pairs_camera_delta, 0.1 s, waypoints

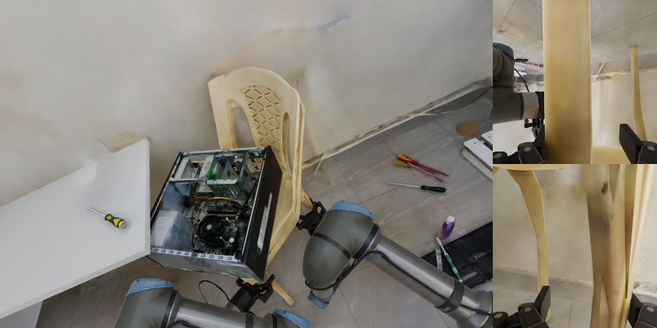R 255 182 1242, -26 -59 76, 82 -55 -15, 77. L 74 427 1087, 62 -55 56, -74 -18 65, 76. Camera 1349, -35 -61 -71

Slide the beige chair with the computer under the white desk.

R: position x=-10 y=+6 z=-1 rotation rx=-0.1 ry=-0.3 rz=-0.5 grip=-1 | L: position x=-13 y=+2 z=+3 rotation rx=+0.9 ry=+0.6 rz=-0.4 grip=-1
